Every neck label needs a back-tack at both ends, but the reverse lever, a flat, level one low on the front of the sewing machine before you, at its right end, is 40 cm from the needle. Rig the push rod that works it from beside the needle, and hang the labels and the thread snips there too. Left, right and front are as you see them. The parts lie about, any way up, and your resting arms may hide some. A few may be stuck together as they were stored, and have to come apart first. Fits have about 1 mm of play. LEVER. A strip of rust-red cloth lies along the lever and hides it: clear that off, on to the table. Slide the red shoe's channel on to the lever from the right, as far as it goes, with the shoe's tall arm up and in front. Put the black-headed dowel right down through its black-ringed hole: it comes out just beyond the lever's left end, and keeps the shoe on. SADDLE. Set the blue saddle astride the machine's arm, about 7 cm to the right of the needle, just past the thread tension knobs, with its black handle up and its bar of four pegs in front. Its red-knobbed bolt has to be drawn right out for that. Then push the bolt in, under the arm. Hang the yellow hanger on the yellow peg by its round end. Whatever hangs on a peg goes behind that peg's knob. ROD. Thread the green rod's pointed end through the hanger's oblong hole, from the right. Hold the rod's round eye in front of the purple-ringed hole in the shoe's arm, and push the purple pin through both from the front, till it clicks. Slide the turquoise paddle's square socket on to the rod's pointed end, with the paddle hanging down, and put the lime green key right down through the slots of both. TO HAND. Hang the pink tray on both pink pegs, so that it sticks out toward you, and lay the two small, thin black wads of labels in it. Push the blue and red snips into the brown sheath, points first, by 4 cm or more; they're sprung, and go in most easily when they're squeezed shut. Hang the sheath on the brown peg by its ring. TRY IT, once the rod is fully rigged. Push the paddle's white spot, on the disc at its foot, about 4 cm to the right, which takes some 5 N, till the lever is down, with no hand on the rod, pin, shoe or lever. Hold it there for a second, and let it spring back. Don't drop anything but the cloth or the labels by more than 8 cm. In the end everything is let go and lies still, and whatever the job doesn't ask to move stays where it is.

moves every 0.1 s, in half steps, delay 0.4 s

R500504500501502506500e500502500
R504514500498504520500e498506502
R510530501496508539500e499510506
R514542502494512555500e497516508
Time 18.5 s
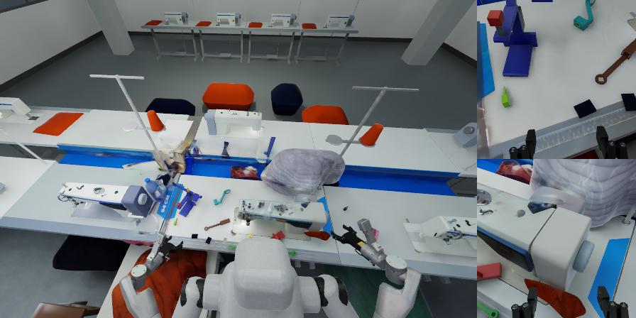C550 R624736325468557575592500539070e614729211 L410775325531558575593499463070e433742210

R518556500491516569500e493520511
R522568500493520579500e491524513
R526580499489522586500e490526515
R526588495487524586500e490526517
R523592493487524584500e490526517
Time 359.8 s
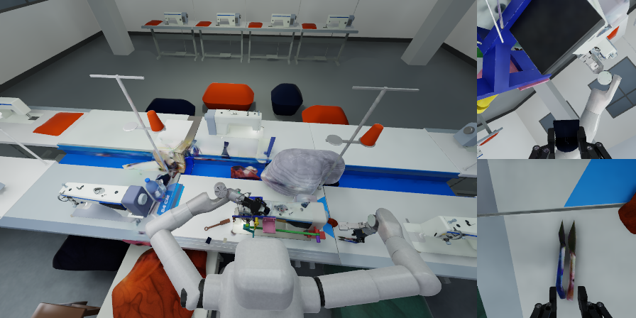C550 R673788330500600500515500599025e646680269 L540722339581551471556446563025e419693316

L477546507529522541490e576418492
L481526512519510526490e545450491
L491510509509504511490e517480494
L496502504
hold
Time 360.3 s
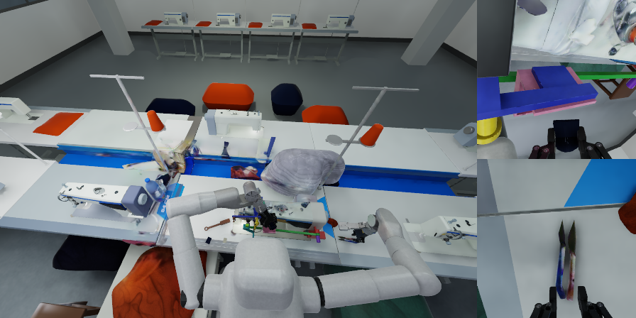C550 R673788330500600500515500599025e646680269 L542739330539587471591467524025e441670324

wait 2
L498510502
L498518502
L500524500e515480492
L502524498e521472490
L496524502
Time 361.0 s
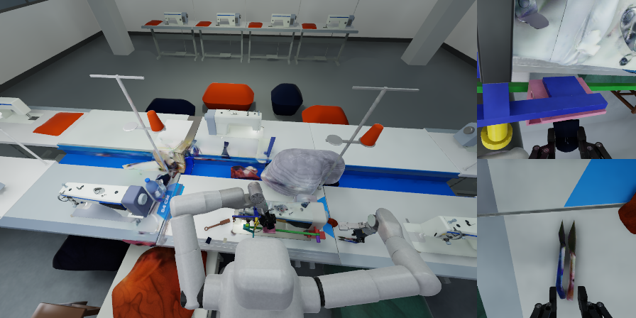C550 R673788330500600500515500599025e646680269 L541741332534590474593471521025e446664323

L498522500498498502490
L500514498498498502514
L500506500500500500510e508490495
L502500500500500498507e506488495
hold
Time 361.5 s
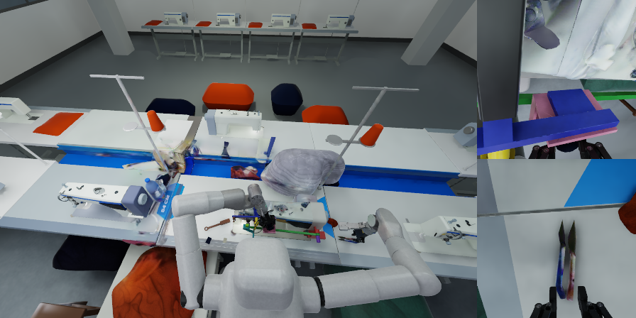C550 R673788330500600500515500599025e646680269 L541746332534590474593471521025e449662322

hold
hold
L492454501
L484410502
L493430509
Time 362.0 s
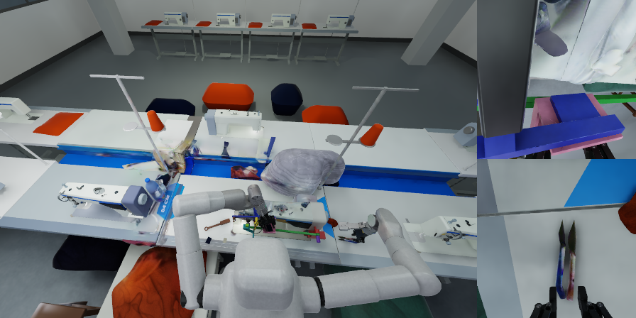C550 R673788330500600500515500599025e646680269 L541747332534590474593471522034e449660321

L501476508e501482488
Le505490493
hold
hold
hold
L502496502498496498500e498500498
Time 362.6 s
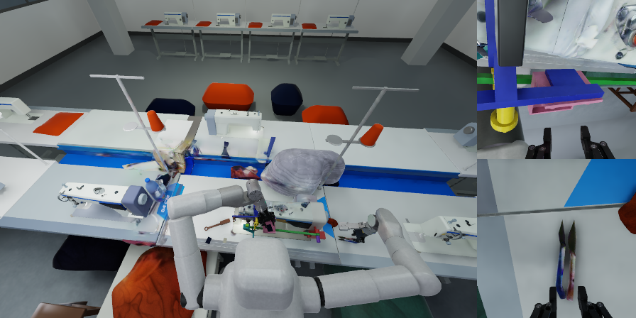C550 R673788330500600500515500599025e646680269 L539736332534590473593471522034e447656318

L510488503493486491500e484502498
L517476508488472481500e465506496
L518464518479458472500e447512492
L518452532474446467500e432518487
L508444553470434463500e420526483
L492442571465426460500e411532474
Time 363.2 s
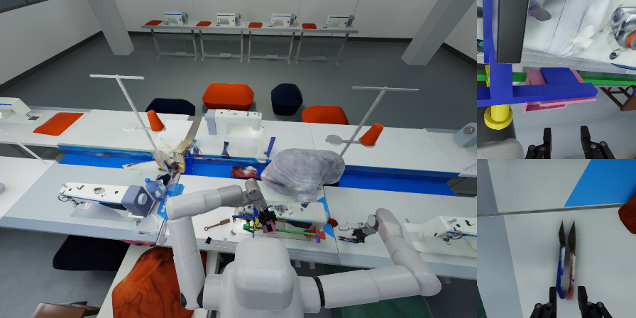C550 R673788330500600500515500599025e646680269 L542733333544586473588465533034e443657317

L466448592462418462500e406538466
L435464606458412466500e403544456
L407484607457410471500e404550446
L378514596451410477500e407554438
L359542574448414484500e414558429
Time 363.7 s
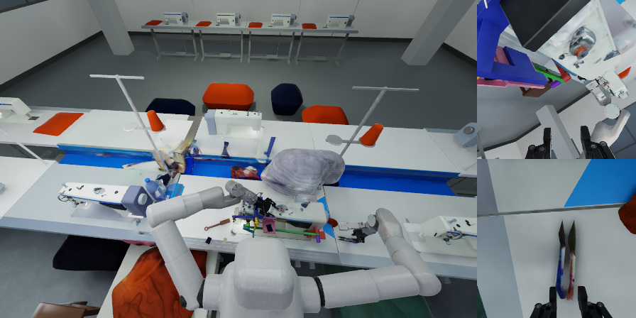C550 R673788330500600500515500599025e646680269 L544719346579561489542459581034e426662312

L348568545447422490500e423560422
L350588508445430494500e433560417
L362598473443440498500e443560416
L381598443446450500500e455558416
L401590426450460501500e465552419
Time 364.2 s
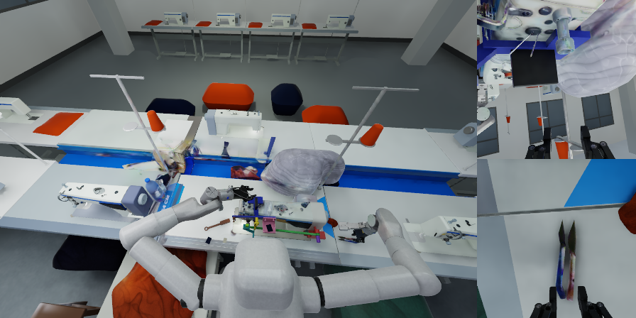C550 R673788330500600500515500599025e646680269 L516721371580549536460498591034e404675297

L422580414454472501500e474546424
L443564416462480502500e483540433
L460550426470486501500e488532445
L476532442478492500500e494524460
L486518465488496499500e497514476
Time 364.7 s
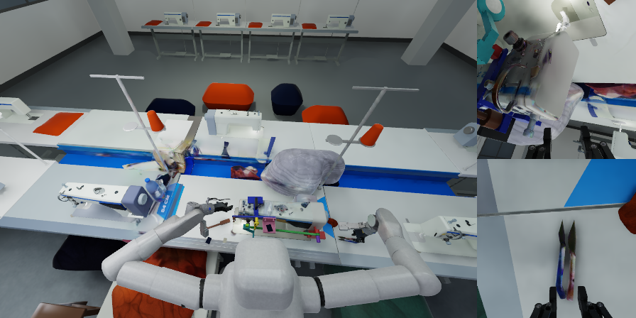C550 R673788330500600500515500599025e646680269 L484745360559569541423535553034e391689277

L496506486e499504490
L500502496
hold
hold
hold
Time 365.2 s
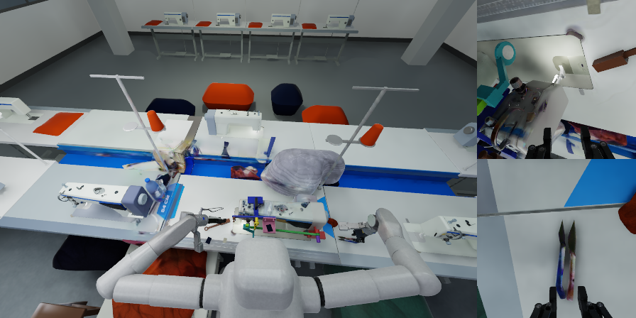C550 R673788330500600500515500599025e646680269 L476755346555577531418543537034e389695266

L496512496496500504500e501496506
L481544488488498517500e502490522
L459582476479500532500e507482544
L444608464471504543500e510478559
L429616453467504552500e516480571
L424606450472508553500e520484572
